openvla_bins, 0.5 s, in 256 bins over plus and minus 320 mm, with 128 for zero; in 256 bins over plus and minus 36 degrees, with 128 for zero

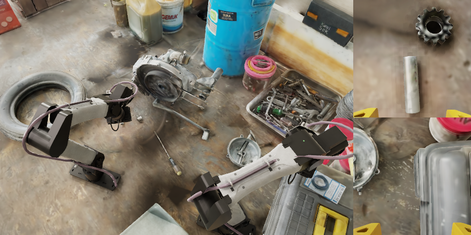R 355 132 809, 25 19 95, 86 41 -30, 46. L -247 -2 1153, -9 13 99, 98 -16 11, 43. Camera 983, 0 -59 -80

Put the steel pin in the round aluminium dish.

127 128 129 128 125 128 126 128 128 128 128 128 128 115
